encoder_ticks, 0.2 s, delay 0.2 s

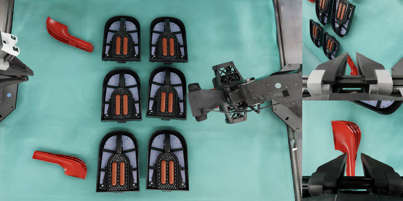R joints 11 -7 48 -19 49 9, 1 -210 67, 24 7 -97, 93 26 25, 27. L joints -1 -56 54 0 56 63, -1 263 217, 0 -58 -82, -45 73 -51, 15. Camera -192 -10 791, 23 -1 -97, 1 -100 1
2176,1973,2597,1836,2603,2145,27,2038,1411,2668,2045,2685,2762,15

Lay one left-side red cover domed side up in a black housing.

2162,2006,2601,1822,2555,2146,26,2038,1411,2668,2045,2685,2762,15
